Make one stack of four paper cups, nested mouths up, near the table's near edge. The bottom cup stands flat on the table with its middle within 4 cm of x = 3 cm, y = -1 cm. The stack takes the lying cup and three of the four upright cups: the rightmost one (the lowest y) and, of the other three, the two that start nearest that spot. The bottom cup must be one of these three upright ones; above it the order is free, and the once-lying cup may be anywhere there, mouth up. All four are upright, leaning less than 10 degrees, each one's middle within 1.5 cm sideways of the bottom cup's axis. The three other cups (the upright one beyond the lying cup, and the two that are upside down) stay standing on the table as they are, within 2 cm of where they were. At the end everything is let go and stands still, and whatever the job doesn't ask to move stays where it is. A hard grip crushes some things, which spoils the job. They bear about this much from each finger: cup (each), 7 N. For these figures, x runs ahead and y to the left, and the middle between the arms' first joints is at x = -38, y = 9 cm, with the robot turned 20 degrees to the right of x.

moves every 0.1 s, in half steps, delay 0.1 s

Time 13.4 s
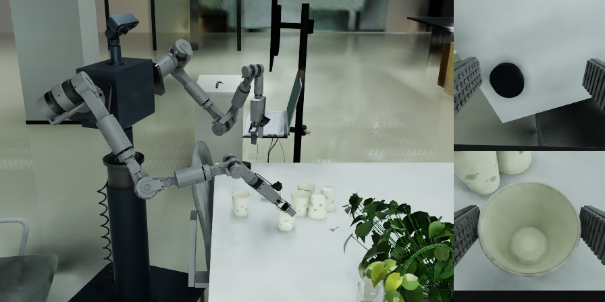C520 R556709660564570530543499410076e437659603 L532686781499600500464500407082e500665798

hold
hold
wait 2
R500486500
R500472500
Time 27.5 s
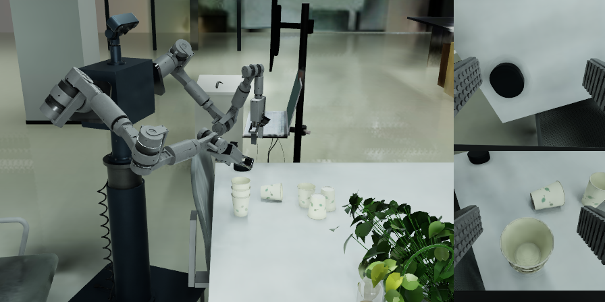C520 R513672684537559572589499455078e443621563 L532686781499600500464500407082e500665798

R504416424507492496500
R502416424507492496500
R502416424507492498500
R503414422509492498500
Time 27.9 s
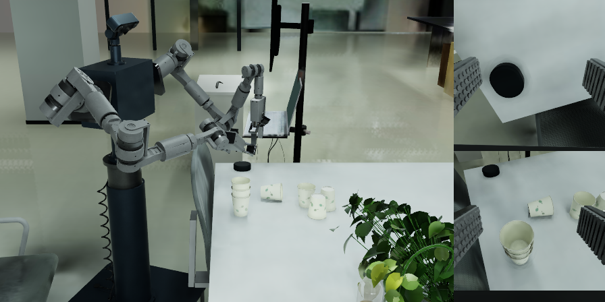C520 R512654669532554578593499462078e436615552 L532686781499600500464500407082e500665798

R505414422509492496500
R504452454
R504488487
hold
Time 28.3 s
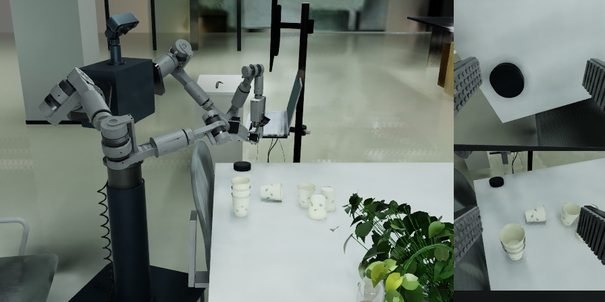C520 R513640657530549581594498466078e431611547 L532686781499600500464500407082e500665798

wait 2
L505500489e502498499
L520504458498504499500e510490492
L535510418498508499500e519482484
L543518387498508501500e527474478
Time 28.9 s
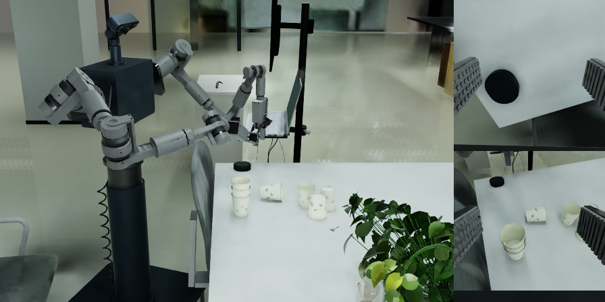C520 R513641657530550581594498466078e431611547 L535687774500600499462499408082e501663797

L543526367495508503500e532466474
L535536356495504503500e535460470
L529546358496498505500e536456468
L525552372498490508500e536452466
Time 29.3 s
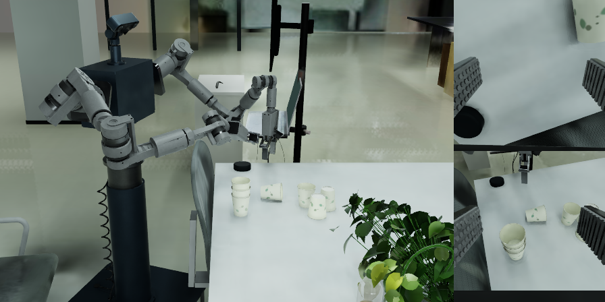C520 R513641657530550581594498466078e431611547 L543694745497600495459494409082e508656791

L525554393498484506500e532452467
L528550414499482504500e527456470
L530544438499480504500e521462475
L528532458499482502500e516470480
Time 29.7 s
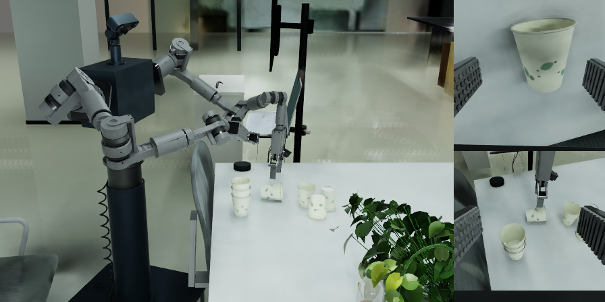C520 R513641657530550582594498466078e431611547 L549705723494599492470490405082e514648785

L518518480500490500500e509482488
L507504491e504492495
hold
hold
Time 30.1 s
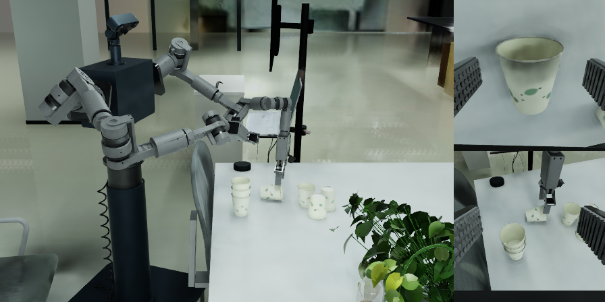C520 R513641658530550582594498466078e431611547 L552708719494599491476490403082e516644783

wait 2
L504512499500498500500
L509522498502496501500
L511526499
L511526499500496500500
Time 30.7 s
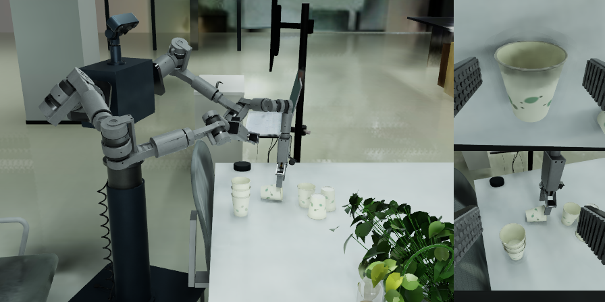C520 R513641658530550582594498466078e431611547 L553711718493599491479490403082e516644782

L508518500
L502520499
L499526498
L497528497
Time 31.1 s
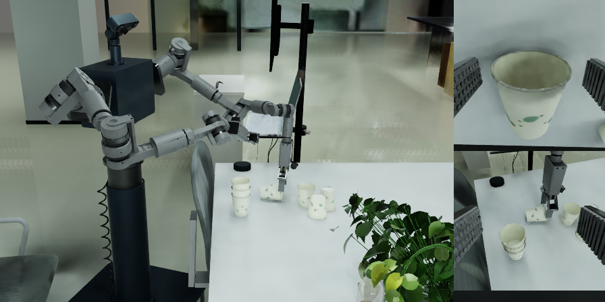C520 R513641658530550582594498466078e431611547 L555716718494599491480490402082e515645781

L496528499
L498528499
L498526499
L498514499500500500490
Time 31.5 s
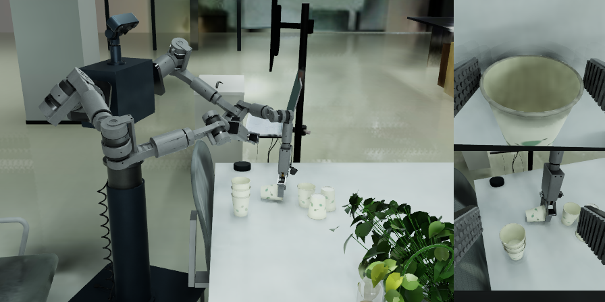C520 R513641658530550582594498466078e431611547 L554721717494599491480490402082e513646781

L498504499500500500490
L501500498500500500492
hold
hold
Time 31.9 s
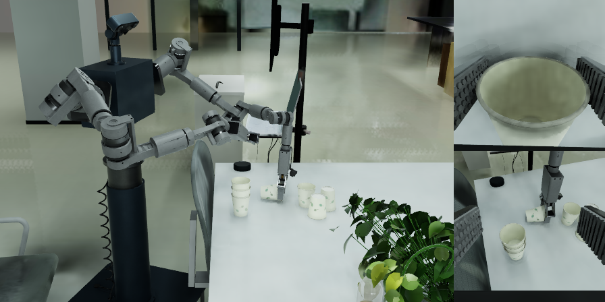C520 R513641658530550582594498466078e431611547 L554723717494599491481490402071e513647781

hold
L500486500
L500472500
L500444494495506496500
L499420489491510495500
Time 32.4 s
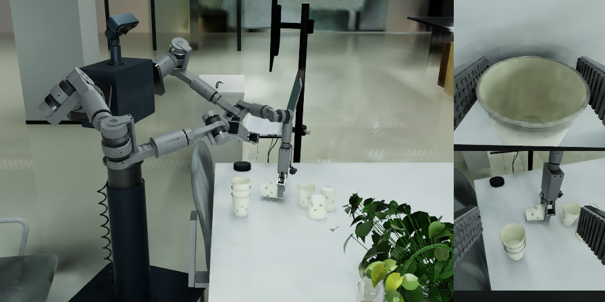C520 R513641658530550582594498466078e431611547 L554719717494599491479490403071e514646781

L495414480486516492500
L491414471480522488500
L488414461477524487500
L486414459478524490500
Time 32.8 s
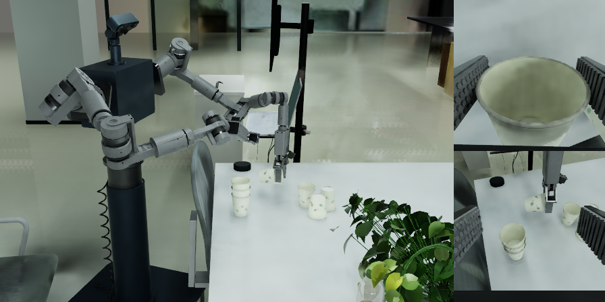C520 R513641658530550582594498466078e431611547 L552701712499598479466480408071e516644786

L484414458478524490500
L485414456478522488500
L485414456478524488500
L483412456478524490500
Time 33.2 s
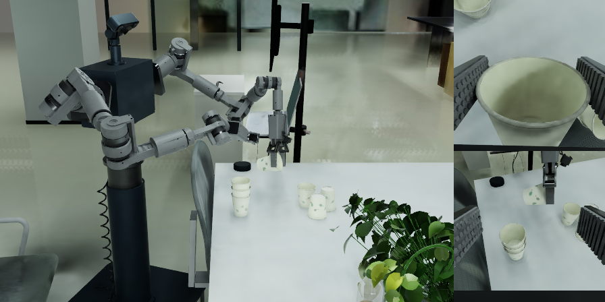C520 R513641658530550582594498466078e431611547 L548683703501593464448470420071e518642788

L484412458478524490500
L485412456478524488500
L492448475487512494500
L498484493
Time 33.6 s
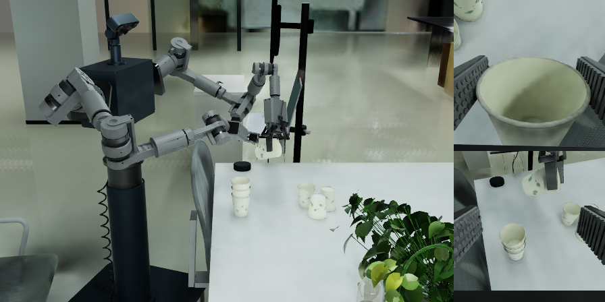C520 R513641658530550582594498466078e431611547 L545666694500587450433463435071e520639787

hold
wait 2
L499502498499502498500e499502502
L492504490495508496500e498506508
L484506483491516495500e498508516
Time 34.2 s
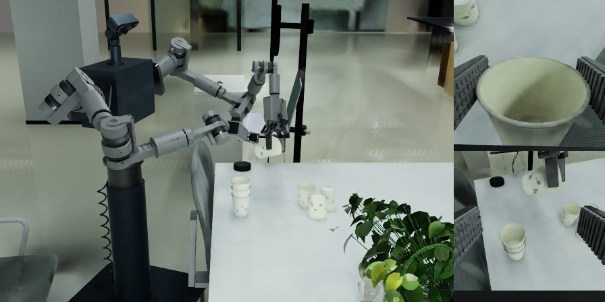C520 R513641658530550582594498466078e431611547 L544665693500586448432462437071e521639788

L477508477485524494500e497512526
L470510473482530491500e495516534
L460512470478532488500e493518540
L452510470475534487500e489522547
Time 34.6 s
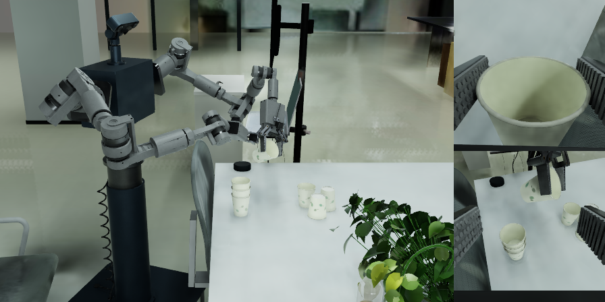C520 R513641658530550582594498466078e431611547 L539666687494578438419460457071e520642793

L445510473471536486500e488522551
L441504473469534485500e485522554
L439502479467532485500e484522558
L440498484463530484500e481520561
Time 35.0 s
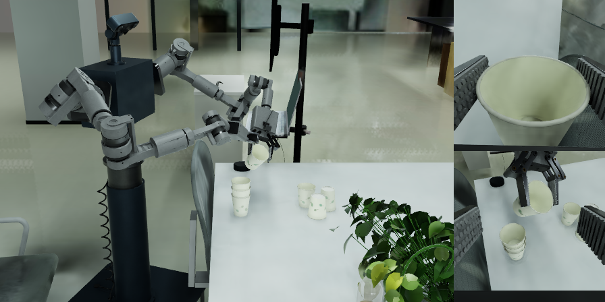C520 R513641658530550582594498466078e431611547 L527666680484563424407464490071e517646804

L442496490462524486500e479518563
L447496496464518486500e477516560
L454494500467512485500e478514556
L464492504469508485500e477512554
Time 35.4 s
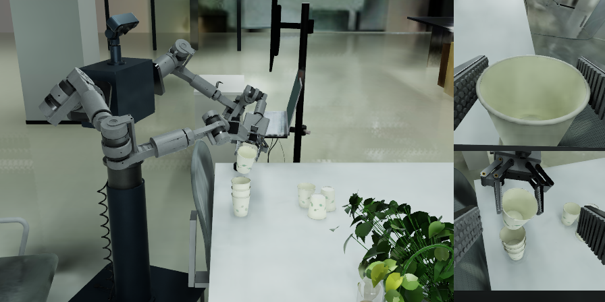C520 R513641658530550582594498466078e431611547 L515663677476542412404477515071e513650816

L471494509470504488500e477510552
L480496513474500489500e478506550
L488498515478496490500e480504544
L494500515484494491500e482504536
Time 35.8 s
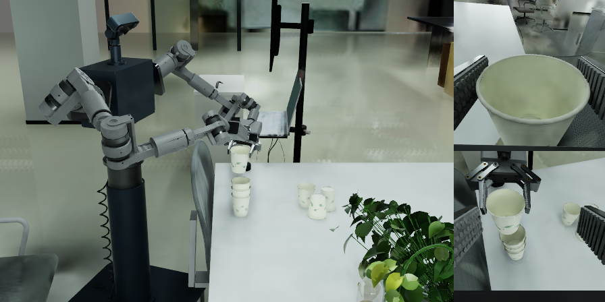C520 R513641658530550582594498466078e431611547 L509661678478524405403491521071e508651826

L496504513488494492500e486502529
L497502510491496495500e490500520
L498502506e495500511
Le497500503
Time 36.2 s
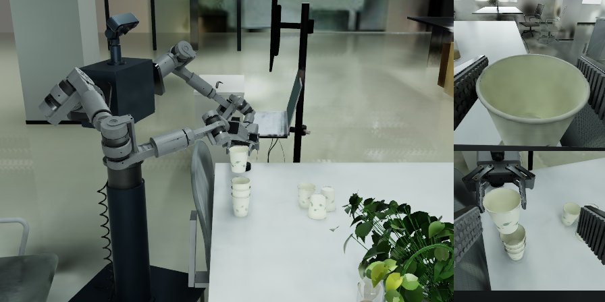C520 R513641658530550582594498466078e431611547 L509661681482516403402497518071e506652832

hold
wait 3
L502512501499498498500
L504524499
L504530499
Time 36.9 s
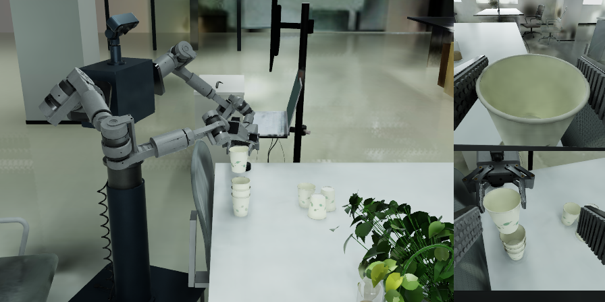C520 R513641658530550582594498466078e431611547 L509662681483516403402499517071e505653832

L506528500501500498500
L506528500
L504526499
L502526501
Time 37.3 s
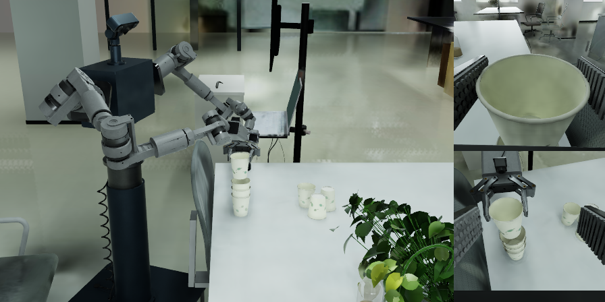C520 R513641658530550582594498466078e431611547 L510668681483516403402500517071e501657831

L500526500
L500528500
L500530500
L502524501
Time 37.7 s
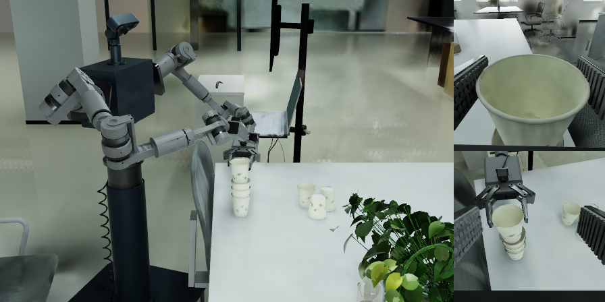C520 R513641658530550582594498466078e431611547 L510674681483516403402500517071e498660830

L500524500
L500526500
L500528500
L501528498
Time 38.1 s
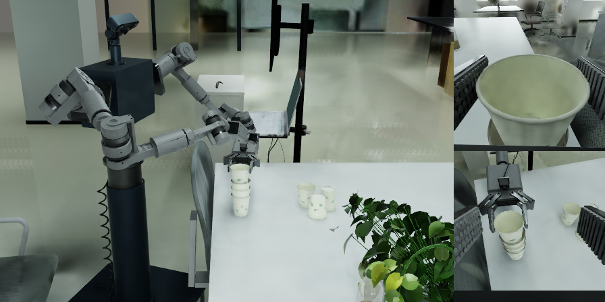C520 R513641658530550582594498466078e431611547 L510679681483516403402500517071e495663828

L501524498
L500512500500500500510
L500504500500500500510
L500500500500500500508
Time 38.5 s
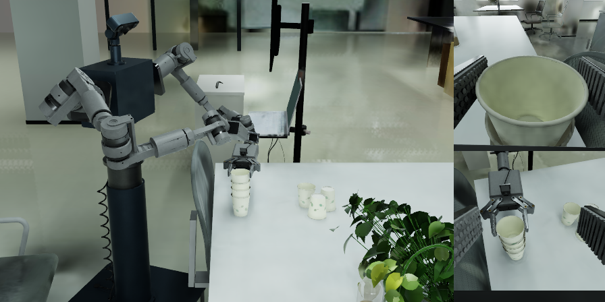C520 R513641658530550582594498466078e431611547 L510683681483516403402500517075e493665827

hold
hold
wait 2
L500486500
L500472500
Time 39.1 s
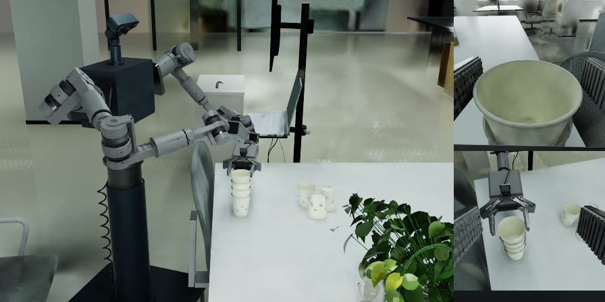C520 R513641658530550582594498466078e431611547 L510683681483516403402500517079e493664828

L502444509
L504422516
L507414535
L509414550
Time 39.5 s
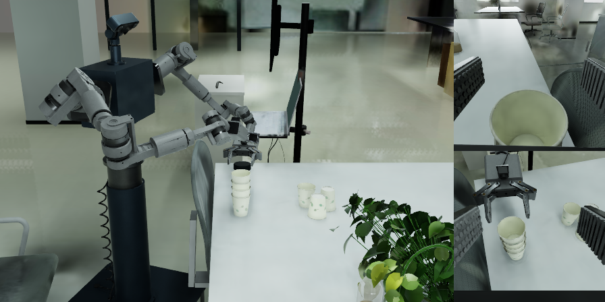C520 R513641658530550582594498466078e431611547 L510670683483516403401499517079e499658832

L507454533
L504488509
hold
hold
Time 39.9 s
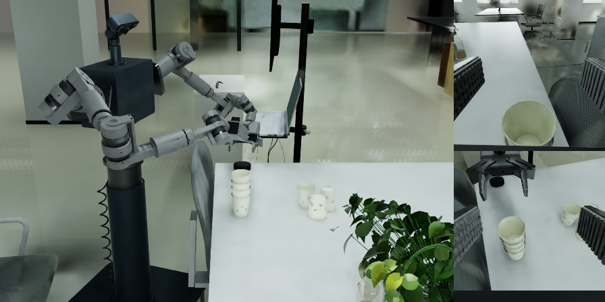C520 R513641658530550582594498466078e431611547 L511661688483516403401500517079e502652838

hold
hold
hold
hold
